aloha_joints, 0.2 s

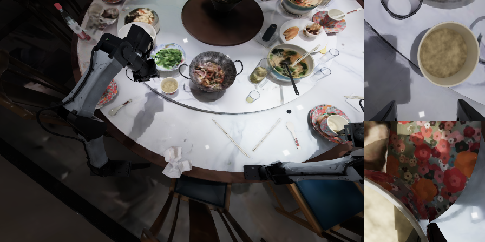R joints -65 106 83 -57 -8 25, 185 -735 93, 19 -9 -98, -98 -4 -19, 7. L joints -29 125 135 -80 0 -41, 425 166 209, 29 -17 -94, 18 -96 22, 45. Camera 42 1 718, 31 3 -95, 2 -100 -3
[-0.505, 2.178, 2.359, -1.402, 0.003, -0.718, 0.46, -1.130, 1.851, 1.445, -0.994, -0.136, 0.429, 0.07]

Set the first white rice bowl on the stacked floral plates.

[-0.505, 2.178, 2.359, -1.402, 0.003, -0.718, 0.47, -1.132, 1.997, 1.673, -1.035, -0.141, 0.463, 0.02]
